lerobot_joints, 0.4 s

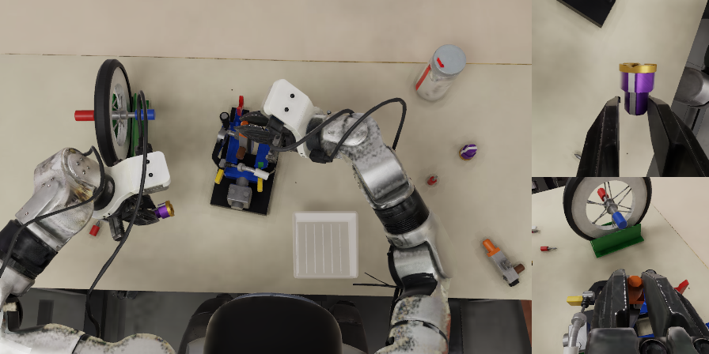R joints -62 -24 20 2 30 55 43, 341 49 163, 24 86 -44, 95 -31 -9, 12. L joints -61 91 -49 -18 -45 51 -68, 220 177 115, -6 -42 -91, -92 -33 22, 16. Camera 72 8 938, 25 1 -97, 5 -100 0
{"right_j1.pos": -62.2, "right_j2.pos": -24.2, "right_j3.pos": 20.3, "right_j4.pos": 2.4, "right_j5.pos": 30.4, "right_j6.pos": 54.9, "right_j7.pos": 43.0, "right_grip.pos": 14, "left_j1.pos": -60.5, "left_j2.pos": 91.0, "left_j3.pos": -48.5, "left_j4.pos": -17.7, "left_j5.pos": -44.7, "left_j6.pos": 51.4, "left_j7.pos": -68.2, "left_grip.pos": 19}

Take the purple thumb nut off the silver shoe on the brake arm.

{"right_j1.pos": -62.2, "right_j2.pos": -24.2, "right_j3.pos": 20.3, "right_j4.pos": 2.4, "right_j5.pos": 30.4, "right_j6.pos": 54.9, "right_j7.pos": 43.0, "right_grip.pos": 0, "left_j1.pos": -49.8, "left_j2.pos": 85.7, "left_j3.pos": -48.2, "left_j4.pos": -22.5, "left_j5.pos": -58.3, "left_j6.pos": 57.1, "left_j7.pos": -47.7, "left_grip.pos": 0}
